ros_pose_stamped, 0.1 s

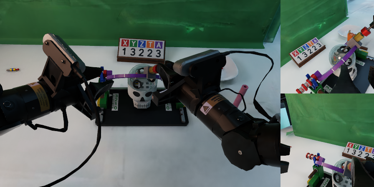R 387 -29 205, 85 51 -11, 51 -86 -5, 12. L 359 103 196, 69 -65 -32, -72 -67 -18, 29. Camera 17 30 537, 67 -1 -75, 1 -100 3
right_pose: {position: {x: 0.3866, y: -0.0288, z: 0.2053}, orientation: {x: -0.722, y: -0.178, z: -0.640, w: 0.195}}
right_gripper: {position: 0.0116}
left_pose: {position: {x: 0.3588, y: 0.1025, z: 0.1964}, orientation: {x: 0.722, y: -0.370, z: 0.562, w: 0.161}}
left_gripper: {position: 0.0294}

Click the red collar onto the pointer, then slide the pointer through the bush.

right_pose: {position: {x: 0.3885, y: -0.0257, z: 0.2032}, orientation: {x: -0.721, y: -0.177, z: -0.640, w: 0.197}}
right_gripper: {position: 0.0000}
left_pose: {position: {x: 0.3589, y: 0.1025, z: 0.1963}, orientation: {x: 0.722, y: -0.370, z: 0.562, w: 0.162}}
